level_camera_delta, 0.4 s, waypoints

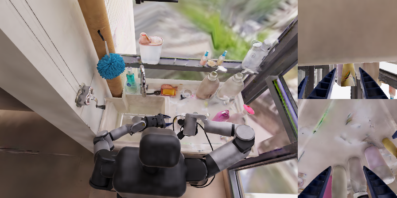R 313 1086 399, 22 94 24, -66 -4 75, 66. L 192 1153 488, 90 37 24, -28 6 96, 47. Camera 1187, 1 86 51, 100 -2 0

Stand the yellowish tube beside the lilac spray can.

R500500501500500500501 L474480494500500500501
